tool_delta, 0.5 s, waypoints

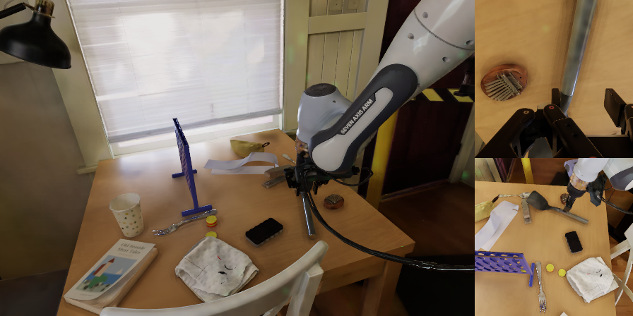R 173 512 724, 1 97 24, -100 2 -6, 50. Camera 595, -3 47 88, 100 7 0

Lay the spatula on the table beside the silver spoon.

R478491516501495513499
